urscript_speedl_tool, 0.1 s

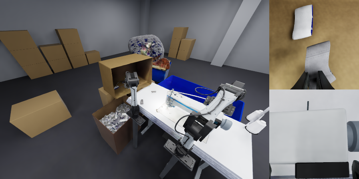R 555 479 426, 35 87 35, 71 0 -71, 98. L -97 727 1035, -14 80 59, 97 1 22, 12. Camera 792, 0 60 80, 100 0 0

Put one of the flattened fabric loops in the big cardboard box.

speedl(in_tool([0.000, 0.000, 0.000, 0.00, 0.00, 0.00]), a=5) # right
rq_move(0) # right
speedl(in_tool([-0.009, 0.002, 0.002, 0.00, -0.04, 0.01]), a=5) # left
rq_move(255) # left
